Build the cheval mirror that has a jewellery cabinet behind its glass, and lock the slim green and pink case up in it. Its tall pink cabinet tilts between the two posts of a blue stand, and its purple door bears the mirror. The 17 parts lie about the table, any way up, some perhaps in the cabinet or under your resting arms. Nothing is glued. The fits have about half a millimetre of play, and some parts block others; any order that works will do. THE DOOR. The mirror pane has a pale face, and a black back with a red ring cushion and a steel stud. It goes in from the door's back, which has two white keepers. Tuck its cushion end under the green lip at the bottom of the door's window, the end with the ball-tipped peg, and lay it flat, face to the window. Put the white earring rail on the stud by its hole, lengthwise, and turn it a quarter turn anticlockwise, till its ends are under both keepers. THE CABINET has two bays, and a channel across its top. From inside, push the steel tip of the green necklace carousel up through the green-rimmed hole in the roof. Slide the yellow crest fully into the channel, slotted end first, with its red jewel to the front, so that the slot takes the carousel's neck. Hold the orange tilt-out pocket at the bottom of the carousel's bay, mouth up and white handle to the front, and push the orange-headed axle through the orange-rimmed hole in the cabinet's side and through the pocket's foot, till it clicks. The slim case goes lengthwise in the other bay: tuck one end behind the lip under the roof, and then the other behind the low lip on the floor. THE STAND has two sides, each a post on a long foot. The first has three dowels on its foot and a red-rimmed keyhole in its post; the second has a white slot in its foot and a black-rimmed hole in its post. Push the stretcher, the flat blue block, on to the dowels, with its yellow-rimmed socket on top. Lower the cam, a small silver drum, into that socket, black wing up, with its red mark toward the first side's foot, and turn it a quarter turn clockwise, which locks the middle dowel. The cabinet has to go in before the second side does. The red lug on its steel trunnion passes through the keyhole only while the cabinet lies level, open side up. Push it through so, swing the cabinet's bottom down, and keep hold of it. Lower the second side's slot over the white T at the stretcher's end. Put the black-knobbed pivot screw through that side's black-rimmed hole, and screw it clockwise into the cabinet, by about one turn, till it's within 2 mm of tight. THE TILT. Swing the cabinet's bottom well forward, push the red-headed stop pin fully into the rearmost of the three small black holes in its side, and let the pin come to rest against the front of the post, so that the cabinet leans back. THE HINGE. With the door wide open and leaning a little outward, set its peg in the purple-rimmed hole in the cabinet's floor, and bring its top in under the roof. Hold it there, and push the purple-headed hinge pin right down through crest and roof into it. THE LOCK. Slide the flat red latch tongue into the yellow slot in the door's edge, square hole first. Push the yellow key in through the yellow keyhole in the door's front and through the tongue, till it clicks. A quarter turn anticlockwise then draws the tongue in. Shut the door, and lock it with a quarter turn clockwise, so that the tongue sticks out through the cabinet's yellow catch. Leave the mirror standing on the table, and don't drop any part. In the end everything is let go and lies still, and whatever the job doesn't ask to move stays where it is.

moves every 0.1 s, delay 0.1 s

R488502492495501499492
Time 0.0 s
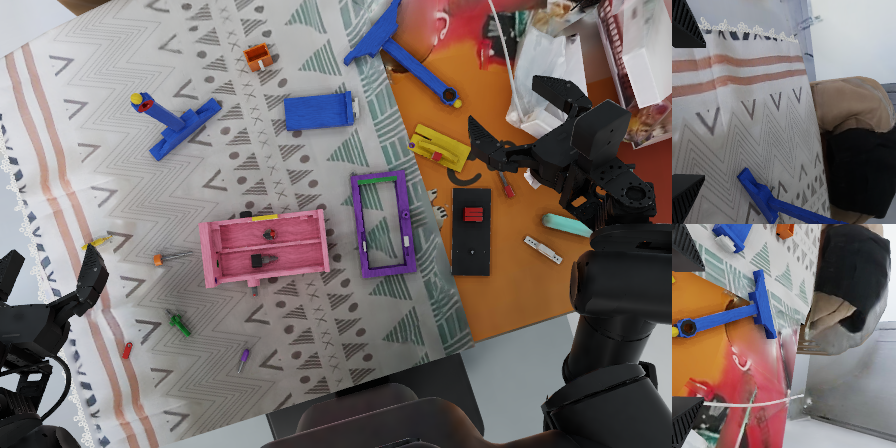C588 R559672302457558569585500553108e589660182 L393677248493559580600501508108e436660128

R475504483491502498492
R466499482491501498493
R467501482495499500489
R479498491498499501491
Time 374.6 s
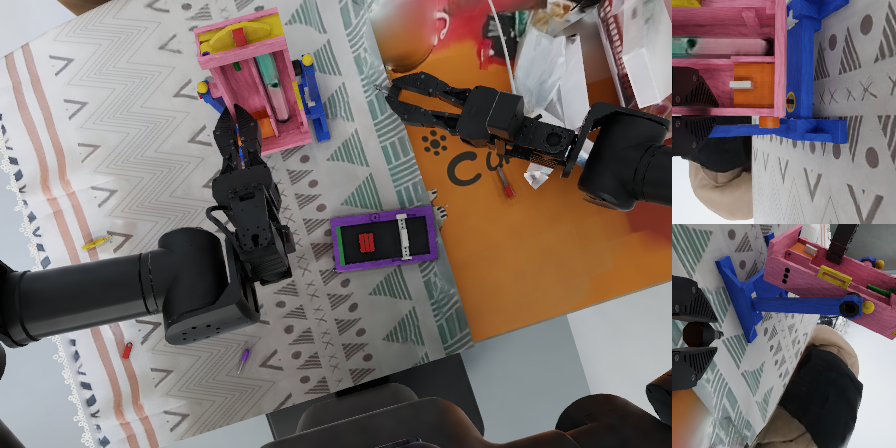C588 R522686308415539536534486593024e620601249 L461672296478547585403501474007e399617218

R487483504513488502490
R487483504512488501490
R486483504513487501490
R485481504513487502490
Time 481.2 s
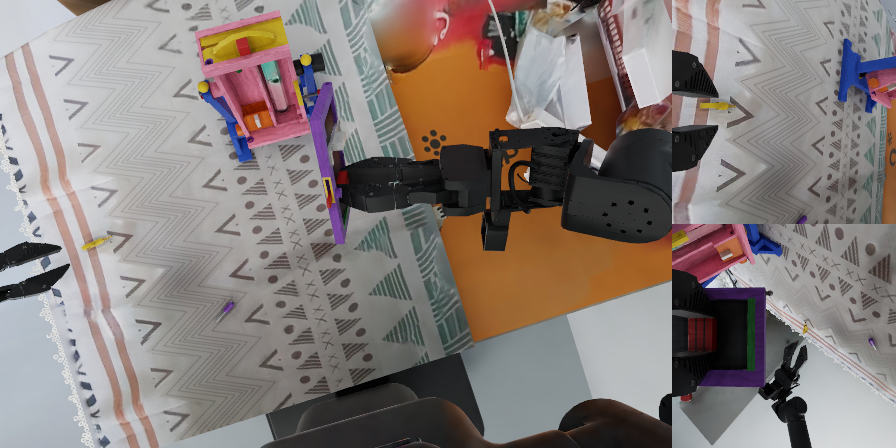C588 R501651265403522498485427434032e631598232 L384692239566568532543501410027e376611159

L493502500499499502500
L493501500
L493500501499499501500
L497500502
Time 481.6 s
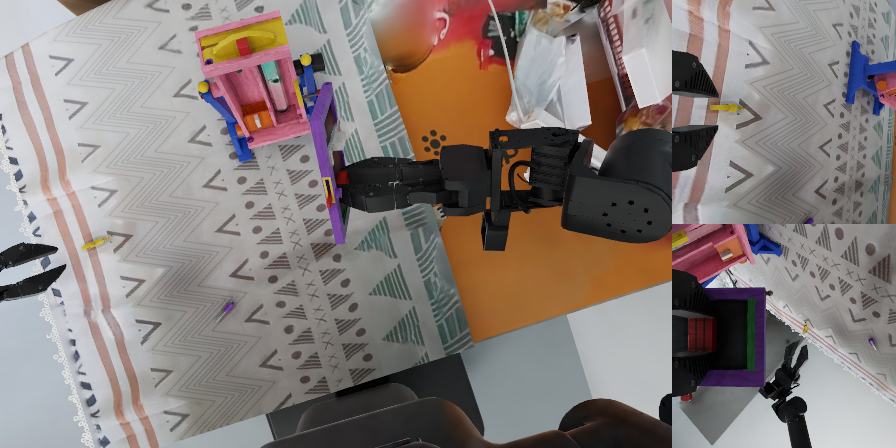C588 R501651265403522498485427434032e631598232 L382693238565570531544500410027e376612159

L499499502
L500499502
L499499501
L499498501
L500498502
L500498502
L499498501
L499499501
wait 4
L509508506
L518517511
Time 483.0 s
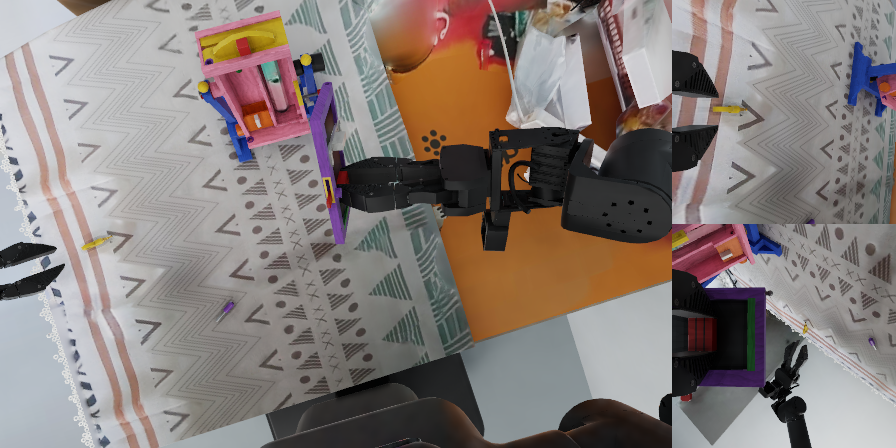C588 R501651265403522498485427434032e631598232 L382694239564570532544501410027e376612160

L520518510499500500495
L516516506499500500495
L512512505
L511512503
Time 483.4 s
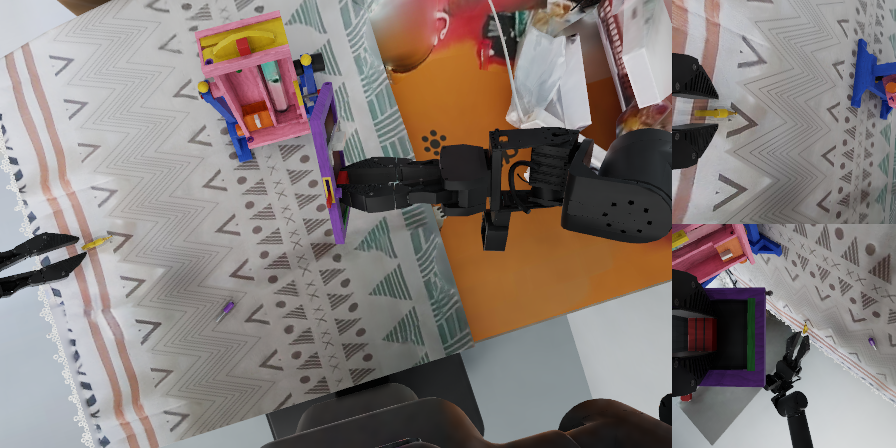C588 R501651265403522498485427434032e631598232 L389700243564570532544501410023e377615161

L506507502
L503503500
L500501499500500500477
L500501499500500500477
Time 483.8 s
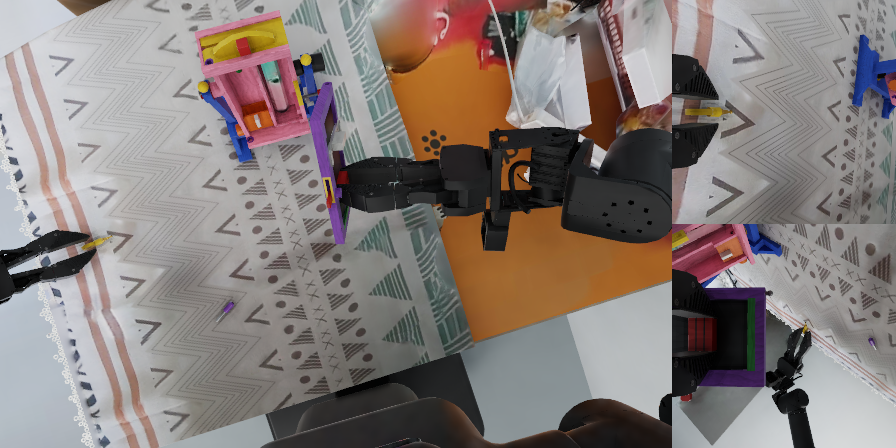C588 R501651265403522498485427434032e631598232 L391702244564570532544500410015e377616162

L500502499500500500485
L500502499499500500495
L500502499499499500495
L500502499499499500495
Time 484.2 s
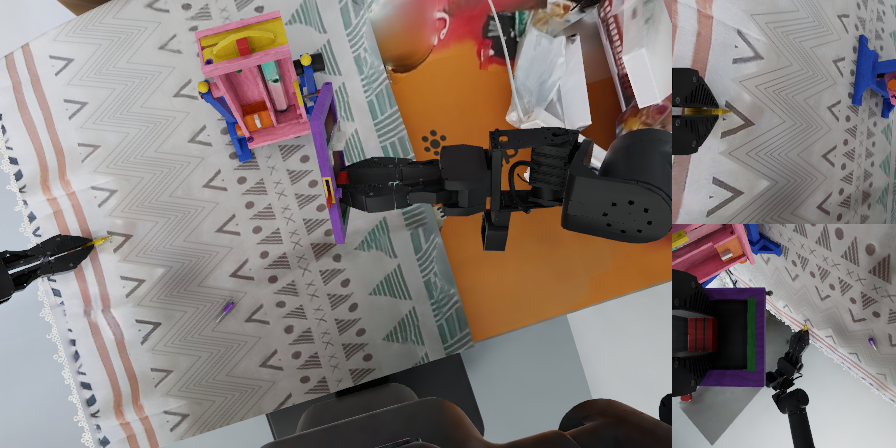C588 R501651265403522498485427434032e631598232 L390702244564570532544500410006e377615162

L500493499
L500484499
L500478500
L500477501
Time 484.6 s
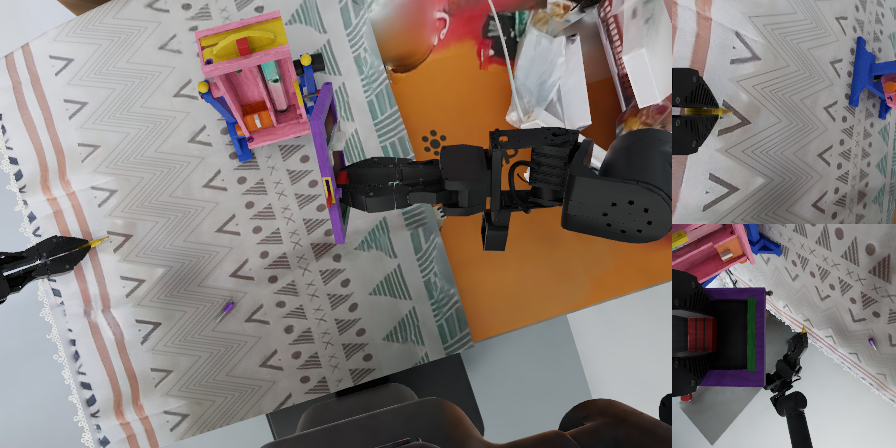C588 R501651265403522498485427434032e631598232 L390697243564570531544500410006e376613160

L500486501
L500495501
hold
hold
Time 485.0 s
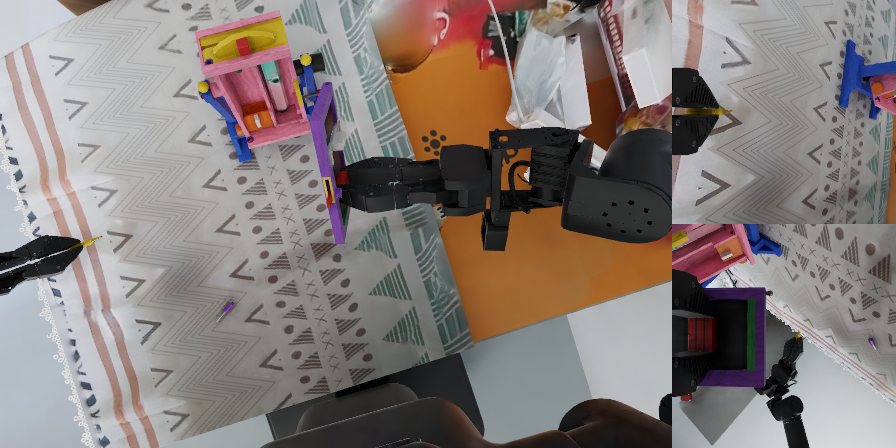C588 R501651265403522498485427434032e631598232 L390693244564570532544500410006e376610158

hold
L514493502503502499495
L527486505507504498495
L534483505508505497495
L523490502505503498495
L522490503505502498495
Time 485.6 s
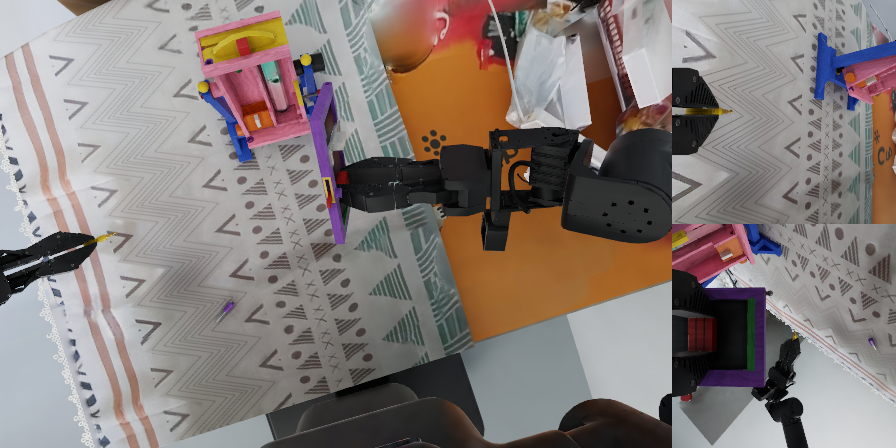C588 R501651265403522498485427434032e631598232 L401688246568565534540507408006e376608157

L527487505506503498495
L534483505507505497495
L523488503505503498495
L522489504506503498495
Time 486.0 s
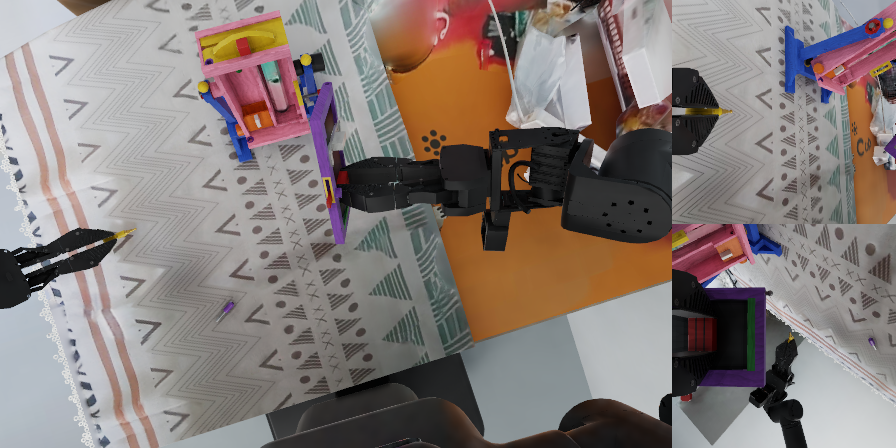C588 R501651265403522498485427434032e631598232 L411682248571560537536514408006e376606155

L527486505507503498495
L533483505508504497495
L522488503505503498495
L522489504505503498495
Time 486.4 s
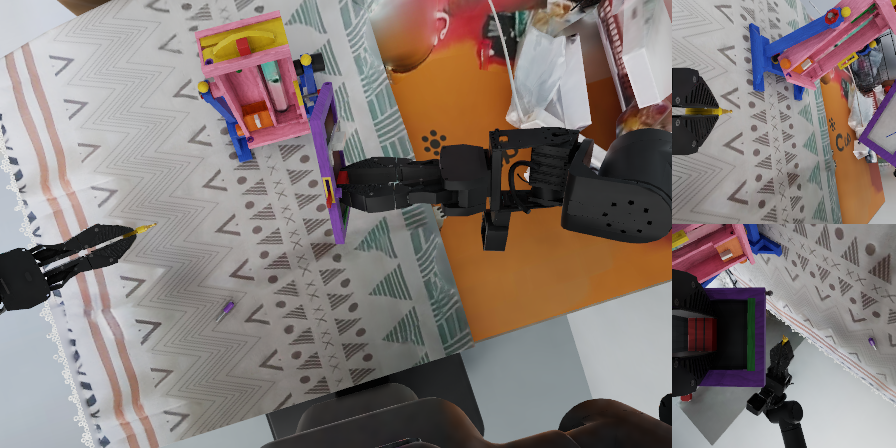C588 R501651265403522498485427434032e631598232 L422677249575554539532521408006e376605155

L527486506507503498495
L533482506508504497495
L523487504506503498495
L523487505506503498495
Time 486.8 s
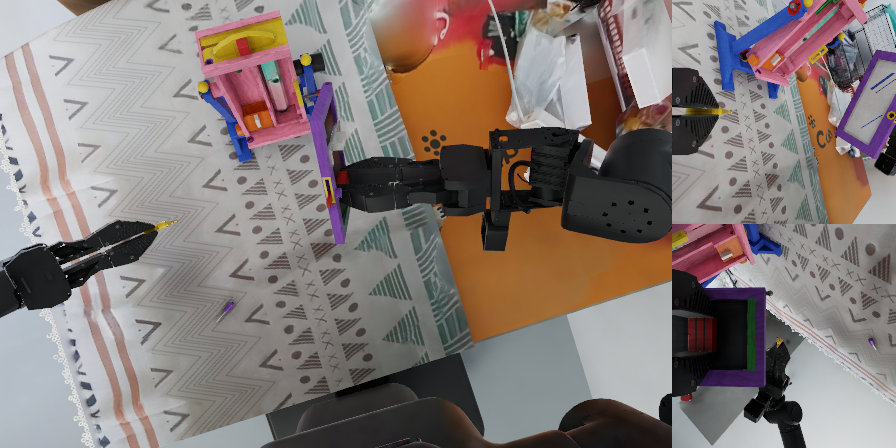C588 R501651265403522498485427434032e631598232 L432671251578548540529529409006e376606155

L528484507507503498495
L533481507508504497495
L522487505506503498495
L522487505506503498495
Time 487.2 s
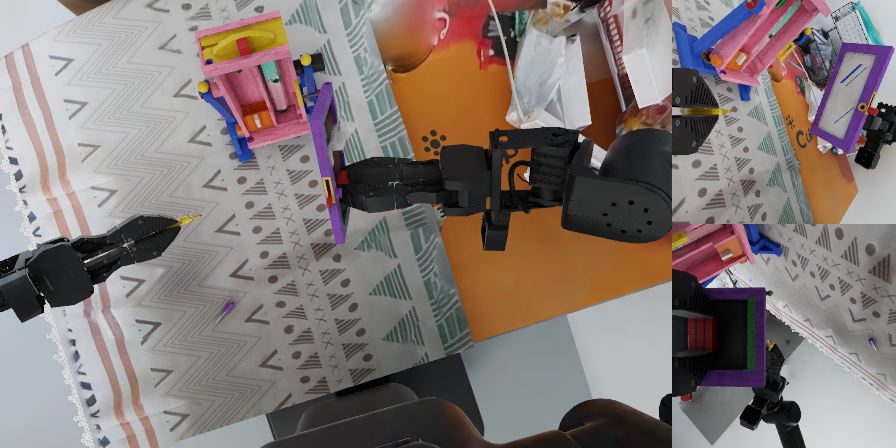C588 R501651265403522498485427434032e631598232 L443666253581542540526536410006e376608157

L527484506507504498495
L533481506508504497495
L522487505506502498495
L522487504506503498495
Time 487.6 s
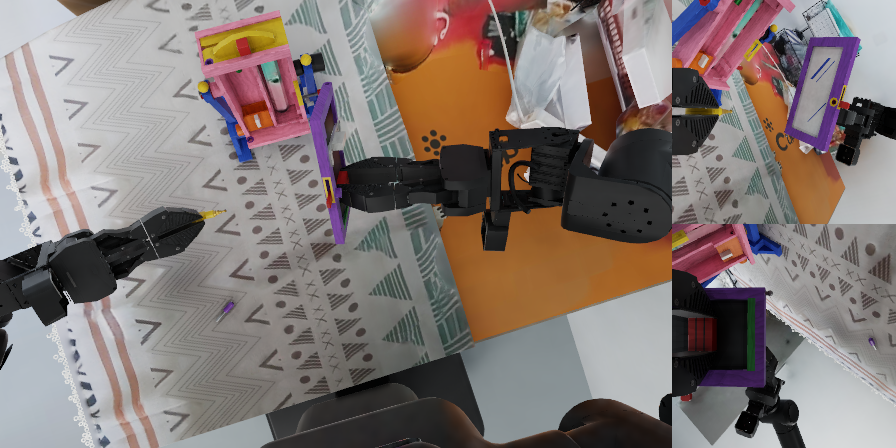C588 R501651265403522498485427434032e631598232 L454660255584536540523543413006e376610159

L527484507507503498495
L533481507508504497495
L522487504506503498495e503514505
L522487505506503498495e504516505
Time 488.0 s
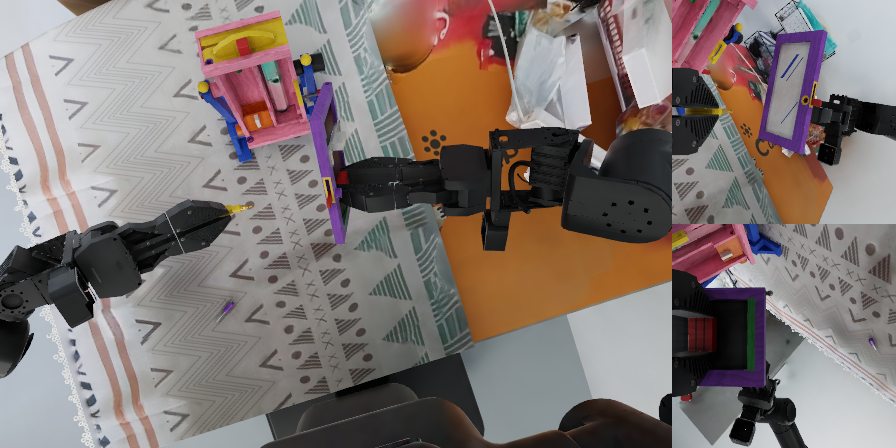C588 R501651265403522498485427434032e631598232 L464654257587529539520551416006e377614163

L527485506507503498495
L531482505507504497495
L521487504505503498495
L517489505505502498495
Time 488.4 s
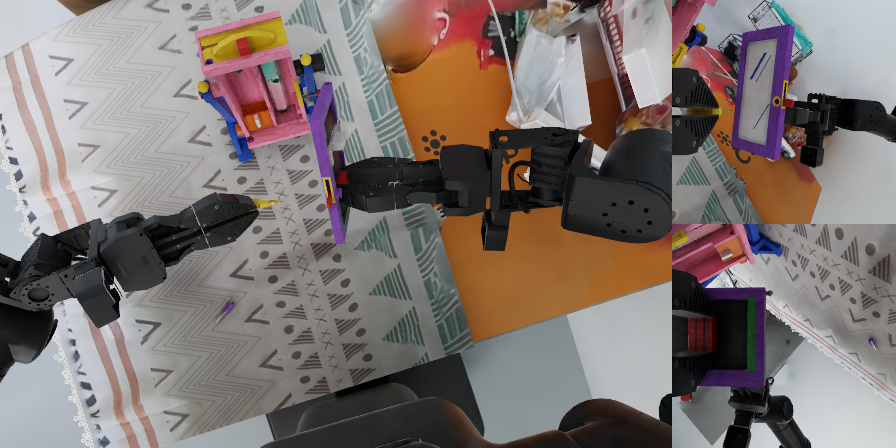C588 R501651265403522498485427434032e631598232 L474649259590524537518557420006e378620166

L517490505505501498495
L516490504504501498495
L513491503503502499495
L510493503503501499495
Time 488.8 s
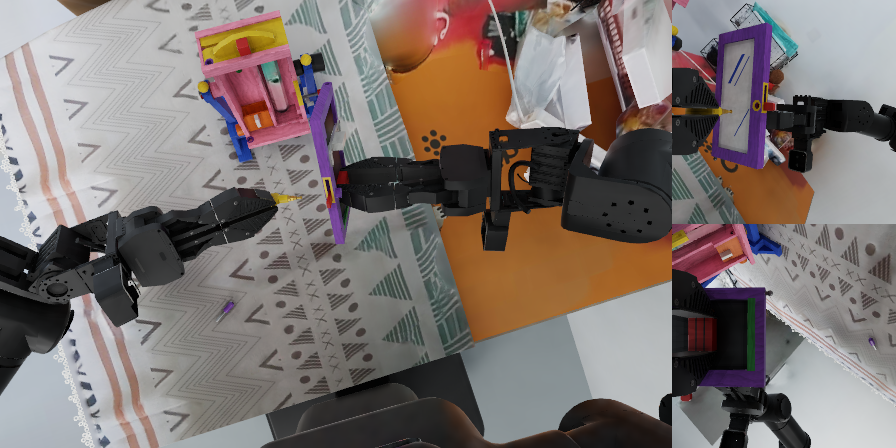C588 R501651265403522498485427434032e631598232 L480646260591520536517561423006e379624169

L508494502503501499495
L507496502
L506496502502501500495
L506496502
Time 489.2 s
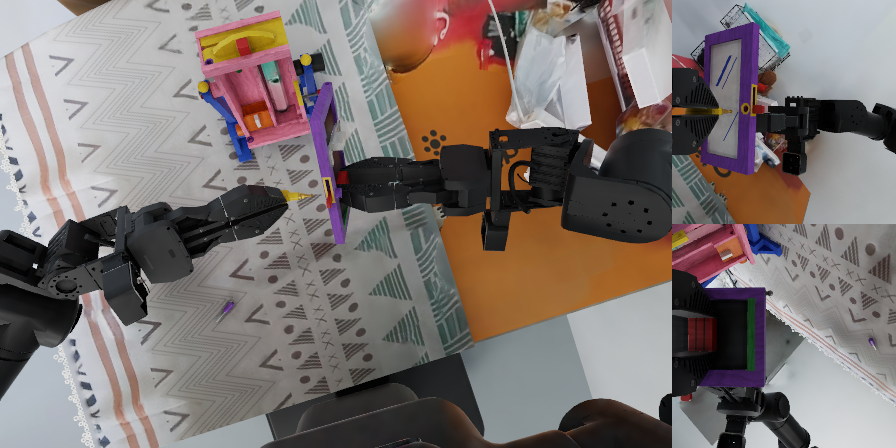C588 R501651265403522498485427434032e631598232 L483644261592518535517563424006e380625171

L506496502502500499495
L505496501
L503497500
hold
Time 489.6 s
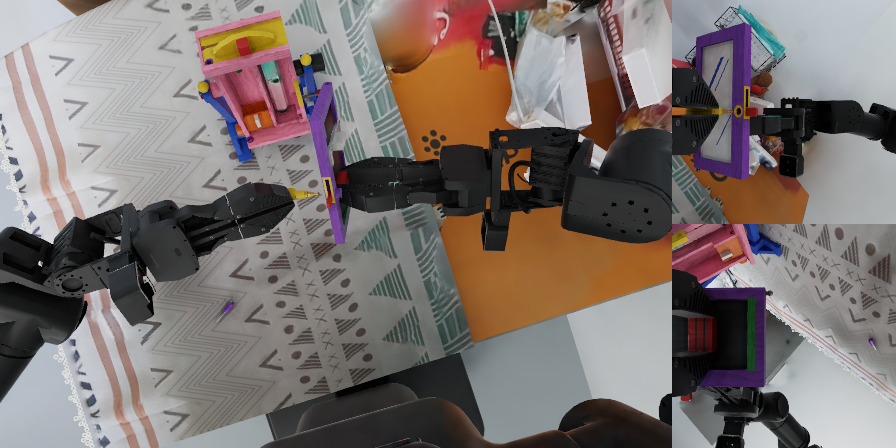C588 R501651265403522498485427434032e631598232 L485643261592517535517564425006e381626172

hold
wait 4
L502499500
L505499500
L504499500
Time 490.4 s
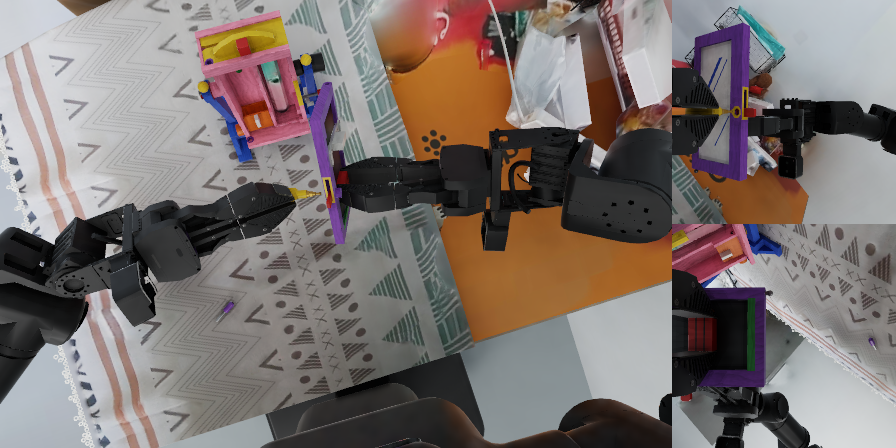C588 R501651265403522498485427434032e631598232 L486643261592517536517564425006e381626172

hold
hold
hold
L502500500
L504499500500500501495
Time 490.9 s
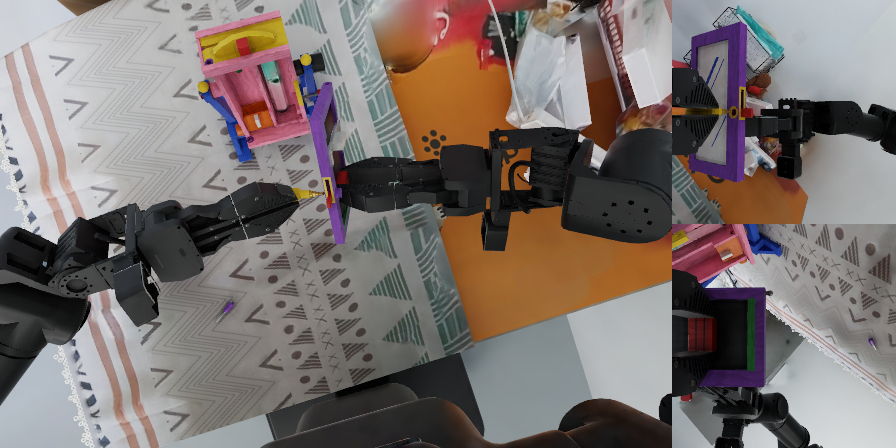C588 R501651265403522498485427434032e631598232 L487642262592517536517564425006e381627173

L505499500
L505498499
L504499499
L505499499
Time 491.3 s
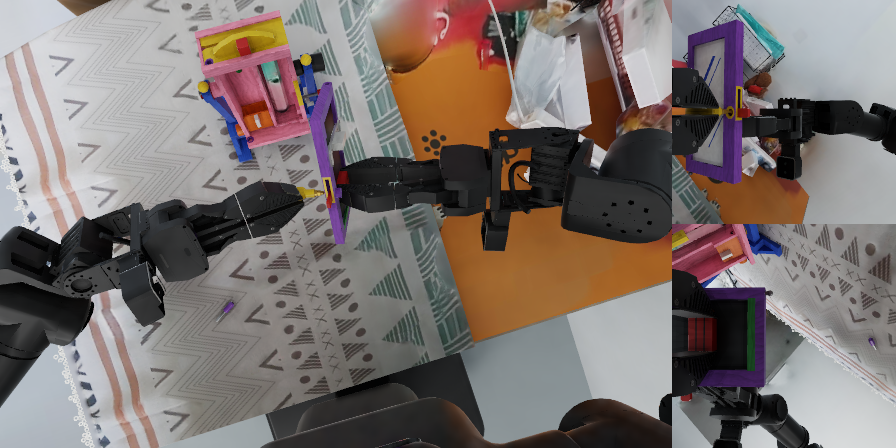C588 R501651265403522498485427434032e631598232 L488642261592518536517564425006e381627173

L503500500
hold
hold
hold
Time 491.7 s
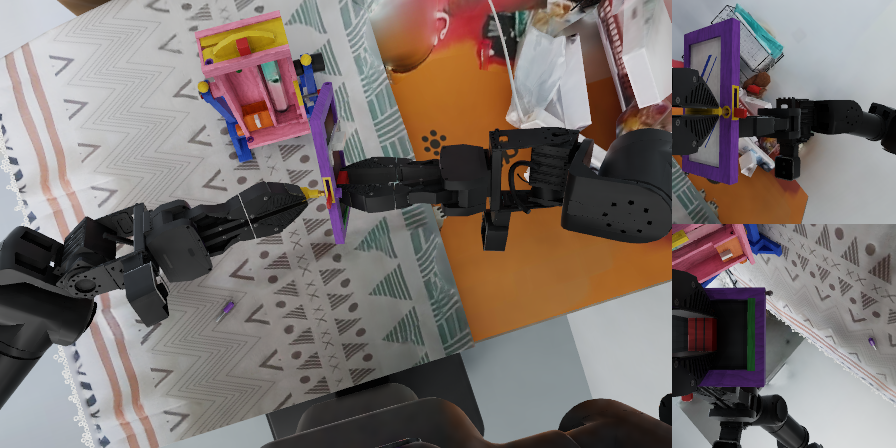C588 R501651265403522498485427434032e631598232 L489642261592517536517564425006e381627174

L503500500
L506499500
L505498500
L505498500
L506498500
